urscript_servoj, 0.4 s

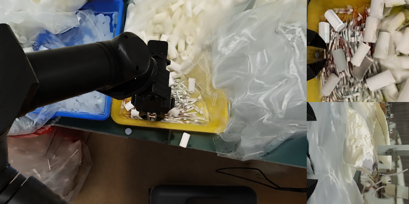R joints 9 -12 -57 -140 -3 55 77, 364 -437 246, 89 37 -27, 38 -92 -1, 94. L joints 58 131 32 -114 163 36 48, 307 241 36, -16 1 -99, -8 -100 0, 17. Camera 175 241 780, 22 0 -97, 2 -100 1
servoj([0.1586, -0.2058, -0.9919, -2.4399, -0.0606, 0.9683, 1.3500]) # right
rq_move(0) # right
servoj([1.0069, 2.2917, 0.5621, -1.9972, 2.8504, 0.6241, 0.8350]) # left
rq_move(208) # left

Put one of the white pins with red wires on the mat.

servoj([1.0095, 2.2958, 0.5632, -1.9980, 2.8520, 0.6198, 0.8394]) # left
rq_move(248) # left
